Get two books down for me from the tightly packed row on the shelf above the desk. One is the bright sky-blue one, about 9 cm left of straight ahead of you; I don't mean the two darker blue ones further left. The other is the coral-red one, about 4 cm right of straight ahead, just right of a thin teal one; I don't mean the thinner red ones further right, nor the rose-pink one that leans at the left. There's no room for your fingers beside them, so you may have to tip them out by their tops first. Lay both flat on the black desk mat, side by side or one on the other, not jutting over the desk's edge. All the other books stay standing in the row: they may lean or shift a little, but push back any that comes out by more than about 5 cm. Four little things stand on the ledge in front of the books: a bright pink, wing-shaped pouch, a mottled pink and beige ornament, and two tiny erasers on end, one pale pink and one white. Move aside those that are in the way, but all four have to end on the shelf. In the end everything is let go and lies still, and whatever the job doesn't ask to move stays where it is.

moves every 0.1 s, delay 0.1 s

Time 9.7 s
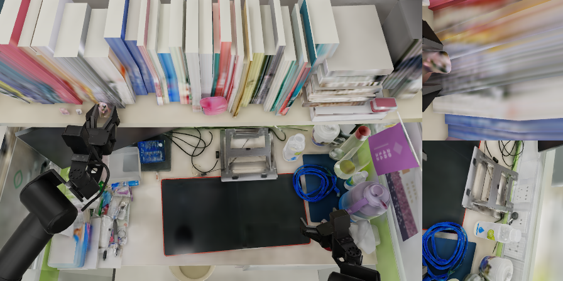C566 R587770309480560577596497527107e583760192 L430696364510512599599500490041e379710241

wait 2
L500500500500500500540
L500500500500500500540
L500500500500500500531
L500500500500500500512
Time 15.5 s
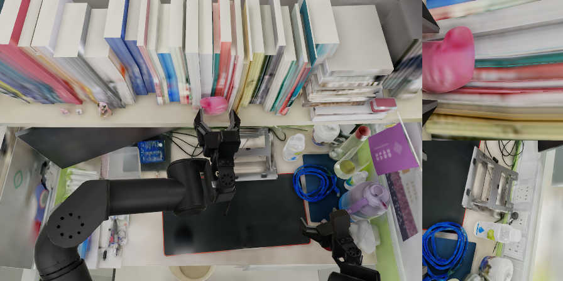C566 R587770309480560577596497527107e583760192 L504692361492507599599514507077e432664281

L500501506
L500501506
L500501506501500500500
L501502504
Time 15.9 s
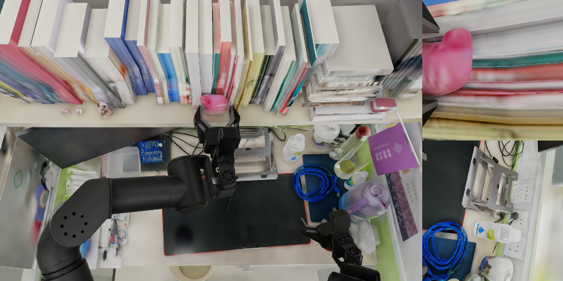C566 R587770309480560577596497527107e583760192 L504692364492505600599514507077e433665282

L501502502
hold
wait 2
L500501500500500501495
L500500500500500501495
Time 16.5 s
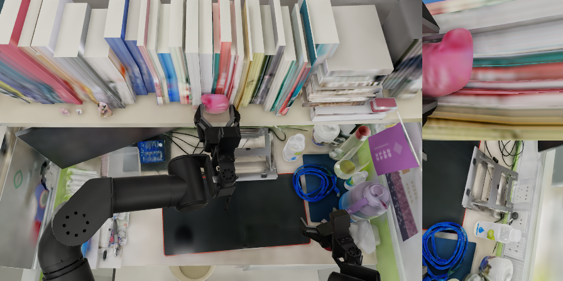C566 R587770309480560577596497527107e583760192 L505692364492505600599514507076e433665282

L500500500500500500490
L499500500500500500490
L499500500500500500490
L500500500500500500490
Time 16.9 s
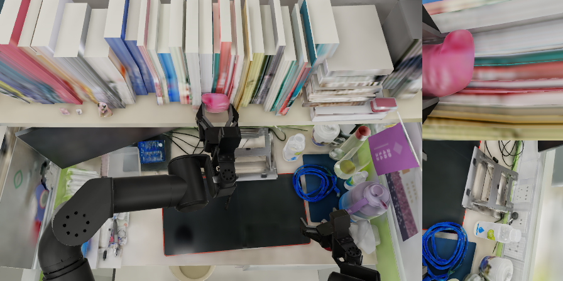C566 R587770309480560577596497527107e583760192 L505693364492505600599514507066e433665282

L500500500500500500490
L500500500500500500490
L500500500500500500490
L500500500500500500490
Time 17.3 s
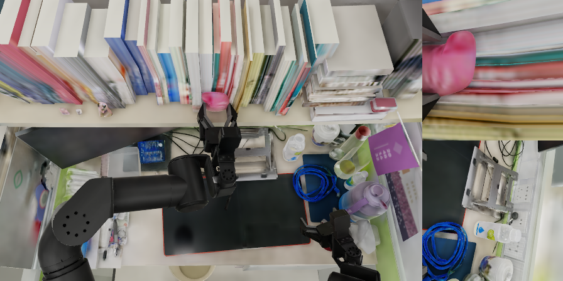C566 R587770309480560577596497527107e583760192 L505693364492505600599514507058e433665282

L499500500500500500490
L499500500500500500490
L499500501500500500490
L499500501500500500490
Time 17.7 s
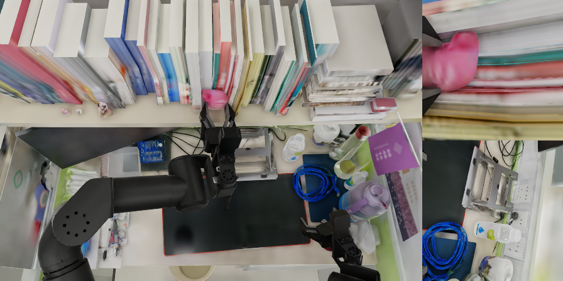C566 R587770309480560577596497527107e583760192 L505693364493505600599514507046e433665282

L499500501500500500490
L499500501500500500490
L499500501500500500490
L499500500500500500490
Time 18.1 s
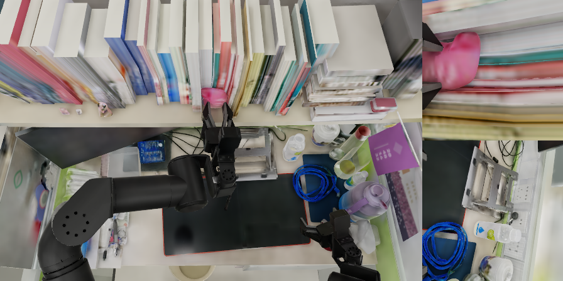C566 R587770309480560577596497527107e583760192 L505693364493505600599514506034e433665282

L499500500500500500490
L499500500500500500490
L500500500500500500490
L500500500500500500490
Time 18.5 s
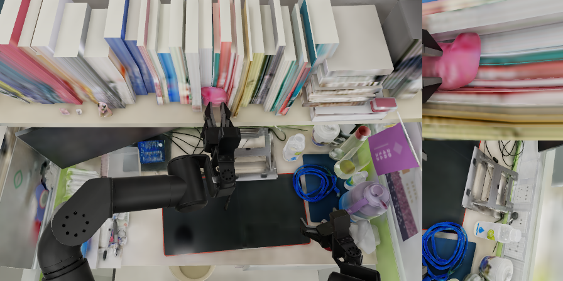C566 R587770309480560577596497527107e583760192 L505693364493505600599514506022e433665282

L500500500500500500490
L500500500500500500491
L500500500500500500493
L499500500500500500494
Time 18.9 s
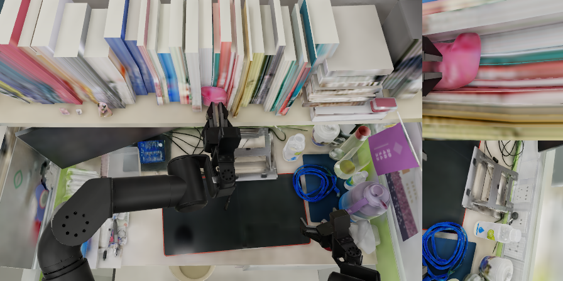C566 R587770309480560577596497527107e583760192 L505693364493505600599514506010e433665282

L500500500500500500495
L500500500500500500495
hold
hold
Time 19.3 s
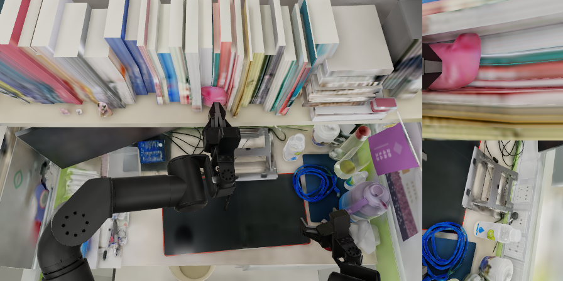C566 R587770309480560577596497527107e583760192 L505693364493505600599514506000e433665282

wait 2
L500497499
L500495497
L500492494
L500490492
L501493494
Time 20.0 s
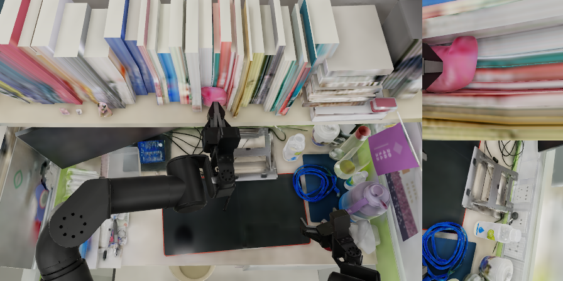C566 R587770309480560577596497527107e583760192 L504690363492505600599514507000e432664281

L502498497
L502500498
L502500498
L502500498
L502500498
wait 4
R498479510503498501460
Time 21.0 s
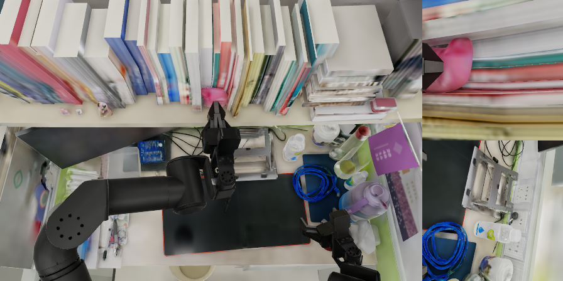C566 R587770309480560577596497527107e584760195 L504690362493505600599514506000e432663281

R496458519506496503460
R497445525509495503460
R497446526509495503460
R497446526509495503466
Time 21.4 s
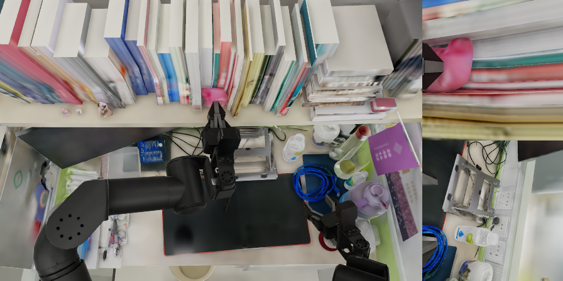C566 R584752317471552580594500534054e589761207 L504690362493505600599514506000e432663281

R497445525509495503478
R497446524508496503492
R496446524508496503500
R491445524508496502500
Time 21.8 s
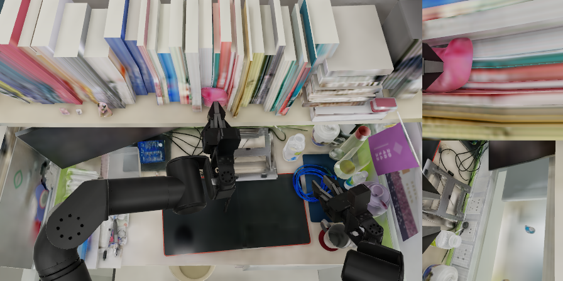C566 R582731326463542583592501540033e595758225 L504690362493505600599514506000e432663281

R490451522509497502500
R494467514504499501500
R491466513502500502500e540467515
R491454516503502502500e542458523
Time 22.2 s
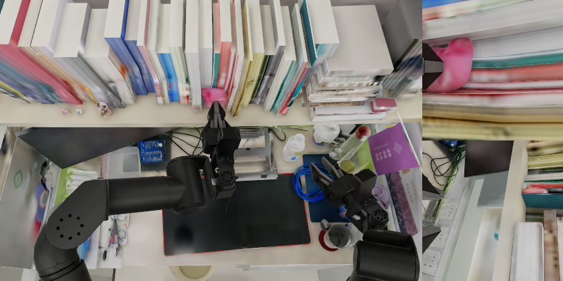C566 R577718333459535584590500544033e601751238 L504690362493505600599514506000e432663281

R482440519504502502500e535453536
R477430520505503503500e526450547
R470427519505504503500e517449552
R467427518505505502500e519444545
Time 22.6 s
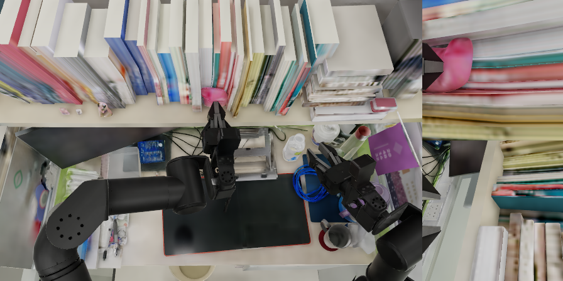C566 R570702339460530587591500541033e610737248 L504690362493505600599514506000e432663281

R463432516503506501500e523438534
R462441515501507500500e520437529
R462454513500507499500
R461460510500506499500
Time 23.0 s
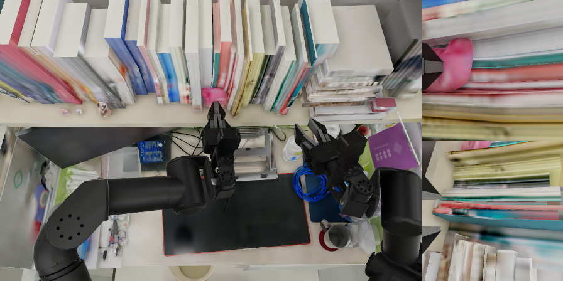C566 R556678344469527591595501532033e614717262 L504690362493505600599514506000e432663281

R460461508500506499500
R460459508501506499500
R458459508501506499500
R458459508500506499500e474451526
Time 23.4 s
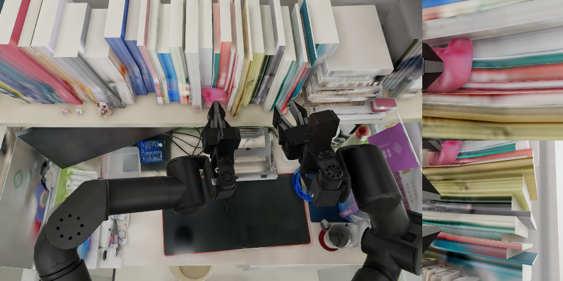C566 R541663348479528594598501521033e605700276 L504690362493505600599514506000e432663281

R458459508500506499500e474447520
R462458508501507499500
R460459507501506499500
R460459507500507499500e473436500
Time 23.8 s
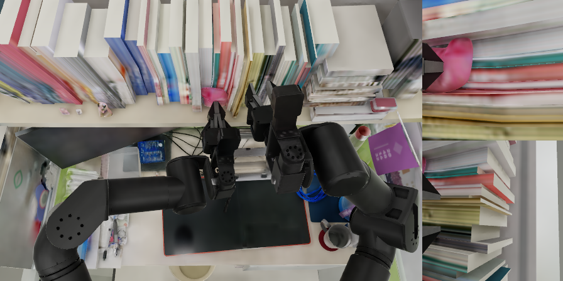C566 R524647351488529595599501512033e592680283 L504690362493505600599514506000e432663281

R462458508501508499500e469435495
R463457507501508499500
R478475504501505499500
R493491500
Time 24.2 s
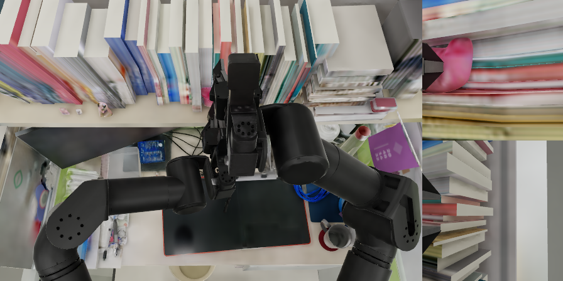C566 R510633353497528596600500503033e582662282 L504690362493505600599514506000e432663281

R502500501
hold
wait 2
R501499513
R500500525502501501500
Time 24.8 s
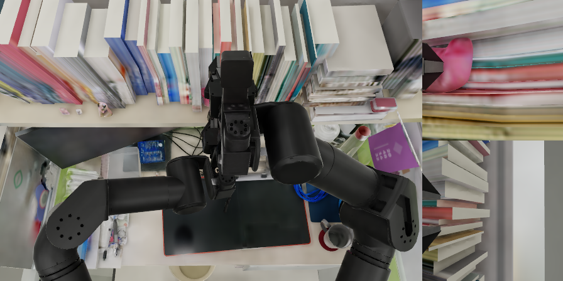C566 R510632356497528596600501503033e579660282 L504690362493505600599514506000e432663281

R500502530
R499504529501500501500e495494498
R501503530502501501500e494493498
R503500530503502500500
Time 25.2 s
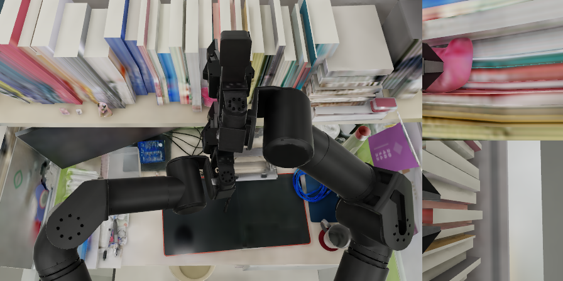C566 R510633368498524597600502502033e577659282 L504690362493505600599514506000e432663281

R500501517
R499504514
R499504517
R500506517501501500500
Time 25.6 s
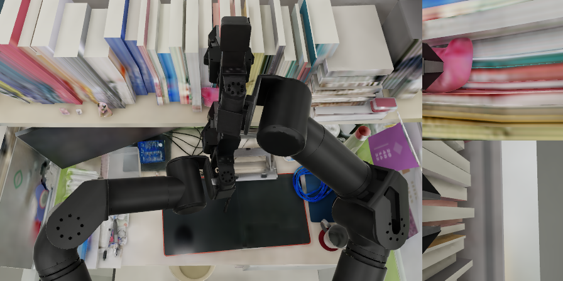C566 R510633376498523597600503501033e575659283 L504690362493505600599514506000e432663281

R500505509
R499509506
R499510505
R499510505
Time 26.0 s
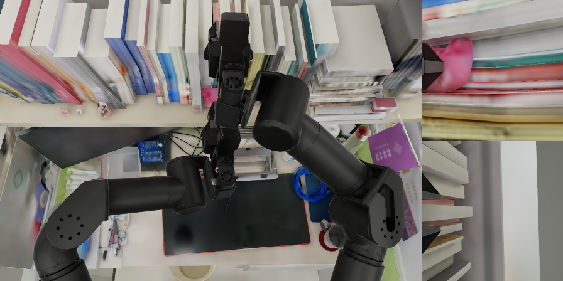C566 R510636379499522598600503500033e573660283 L504690362493505600599514506000e432663281

R499508504
R500507503
R500507503
R500507503
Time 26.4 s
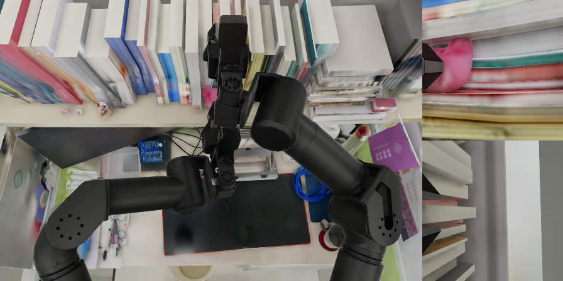C566 R510638380499522598600503500033e574661284 L504690362493505600599514506000e432663281

R500507503
R500506503
R500504502e501497498
R499502501e501496498
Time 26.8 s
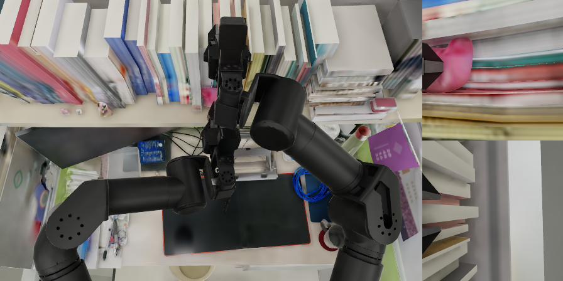C566 R510640381499522598600503500033e574662284 L504690362493505600599514506000e432663281

hold
hold
hold
R500500500500500500468
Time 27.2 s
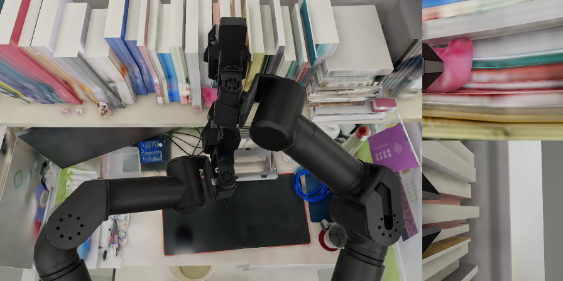C566 R510640381499522598600503500033e574661284 L504690362493505600599514506000e432663281

R500500500500500500468
R500501500500500500478
R500501500500500500478
R500500500500500500478
R501494500
R501488500
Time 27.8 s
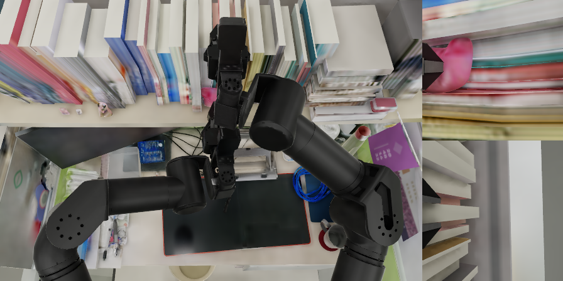C566 R510640381499522597600503501024e573660283 L504690362493505600599514506000e432663281

R500475499499500499490
R500462498500500498490
R499451497501500498490
R499448497502500498490
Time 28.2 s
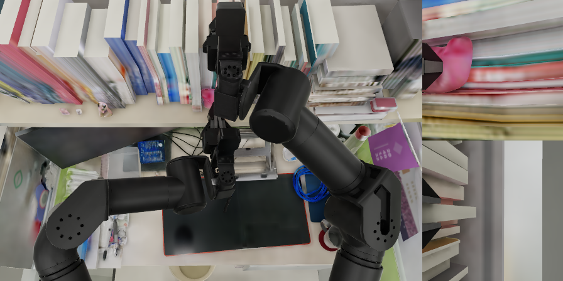C566 R509630381499526597600499502023e565652280 L504690362493505600599514506000e432663281

R498446496502500497490
R498447496501500497490
R500458490
R504469483
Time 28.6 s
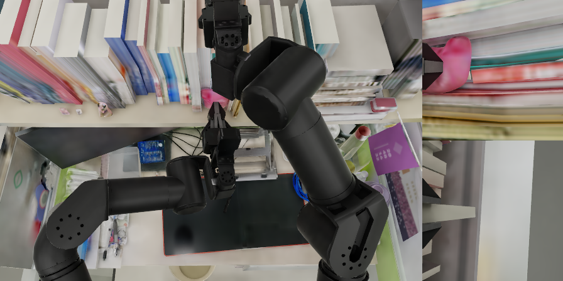C566 R507614380498525597600495503023e551642272 L504690362493505600599514506000e432663281

R503484490
R500491496
R501494499
R501494499
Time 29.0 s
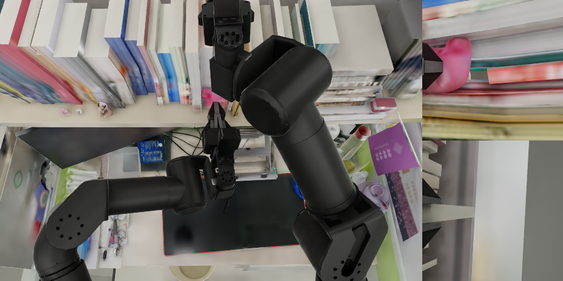C566 R508611378499526597600495503023e548639269 L504690362493505600599514506000e432663281

R501493499
R501493499
R500496499
R500498500
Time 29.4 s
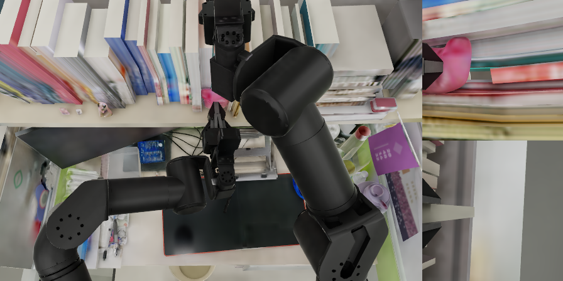C566 R508610377499524597600495502023e548638268 L504690362493505600599514506000e432663281

hold
hold
hold
hold
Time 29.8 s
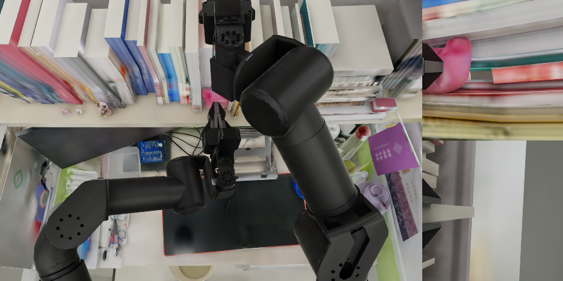C566 R508610377499524597600495502023e548638268 L504690362493505600599514506000e430663280

R500499498 L489494493499500497536
R500497497 L477487486497501495536
R500496496 L473483484497502493527
R501496493 L475478488497502493508
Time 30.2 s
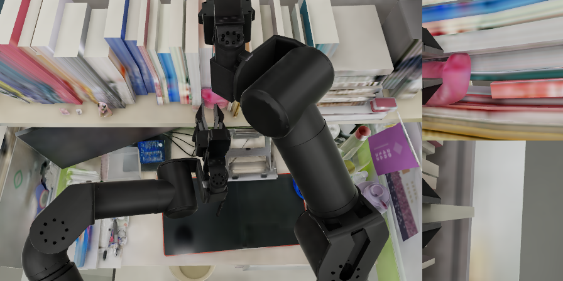C566 R508609376499524597600496502023e548638268 L497686358495509599600509505035e423661277

R501495490 L475476493496501494500e471487480
R500494490499500500490 L476474496498501494500e474486479
R500493480497500500490e508494495 L477473499498501495500
R499493469497500500490 L475474502497501495500
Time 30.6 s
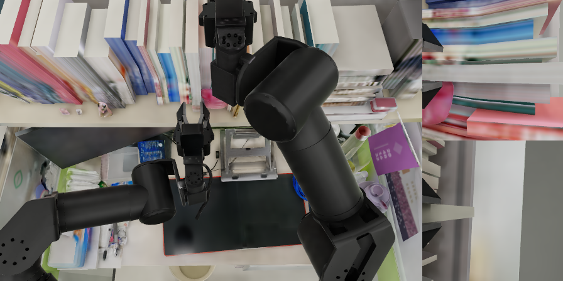C566 R508607371500527596600495501023e551636266 L488678356497515599600501502036e412657269

R499491465498499500490e525494497 L476470502498500494500
R500493465497498500490 L479474510498500496500
R499495464497499500490 L483476519499500497500
R499495464498499500490 L483478522
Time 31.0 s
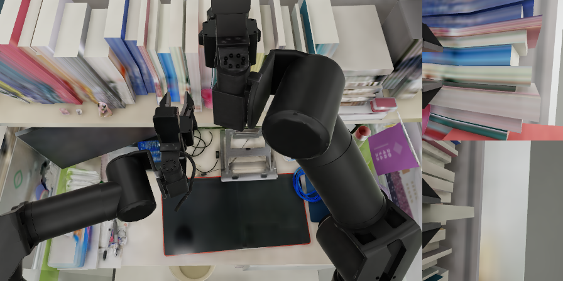C566 R509604356500531595600495501023e559634265 L480668360500519598600495501036e406656264

R499498465 L490486513
R499500464499499501490 L496494504
R499503465498499501490
R500505466498497500490e525495488
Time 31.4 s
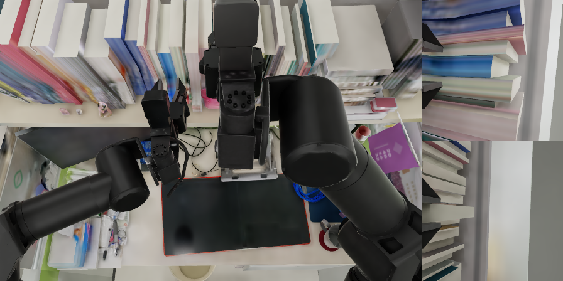C566 R509604341499533594600497502023e568634264 L477665363499518598600494502036e406655263

R501505466499496500490e529494485
R506503465500497499490
R505508466500493499490
R505511466500490500490
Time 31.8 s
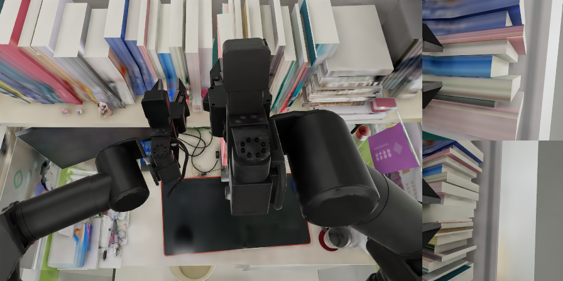C566 R510606327492535593599497510023e580633259 L477665363499518598600494502036e406655263

R506512468500490501490e536504483
R506522477500491501490e536506483
R508529484500494500490
R507533489499495500490
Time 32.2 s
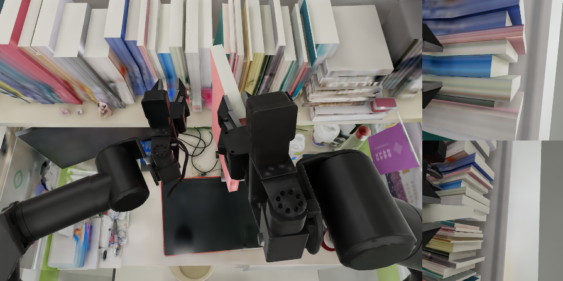C566 R512614316479534592598500522023e593637255 L477665363499518598600494502036e406655263

R504535495499495501490
R505536499500496501490e526516494
R505538502500497501490e524515493
R506537501
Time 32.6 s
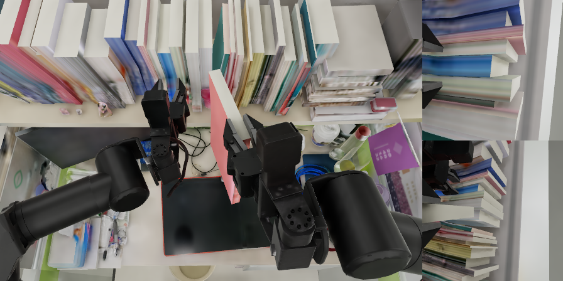C566 R514628315473534590596502528023e604644255 L477665363499518598600494502036e406655263

R505538501499498500490
R505539502499497501490
R505538502499497501490
R505539501499497501490
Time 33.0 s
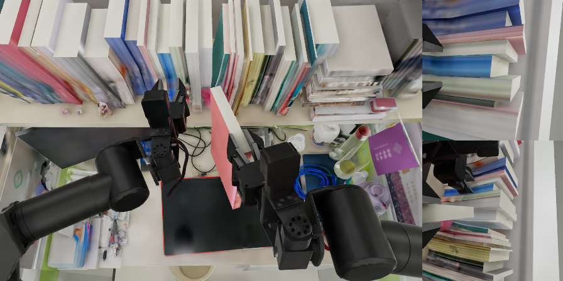C566 R515643315469534589595503531023e611651254 L477665363499518598600494502036e406655263

R504538501499497501490
R505538502499497501490
R505539502499497501490
R505539501
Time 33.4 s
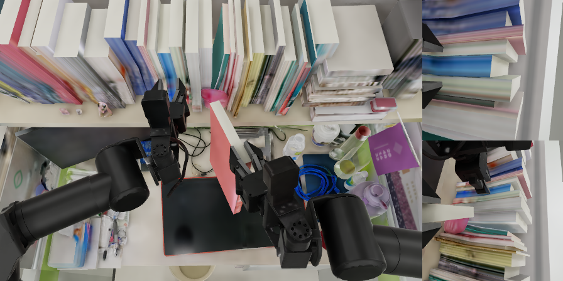C566 R517657315465533587593505536023e618660253 L477665363499518598600494502036e406655263

R504539501499498501490
R503539501499497501490
R505539501498497501490
R503539500e509526501
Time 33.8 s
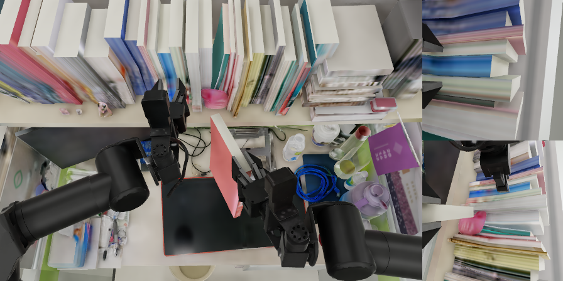C566 R518672315461533586592507540023e622668252 L477665363499518598600494502036e406655263

R502539500499499502490e507527503
R499539499
R498539500499500502490
R497540500499500502490
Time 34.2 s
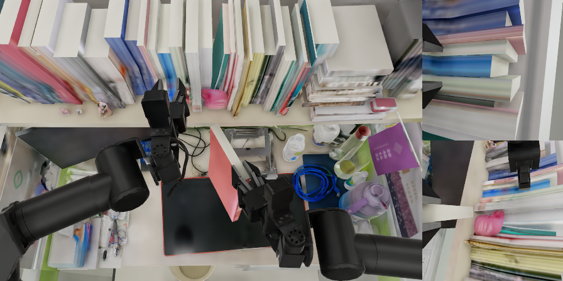C566 R518686316459531586591509540023e625677253 L477665363499518598600494502036e406655263

R497541499498500502490
R495541498498501503490
R493541498498502503490
R491542497498501503490
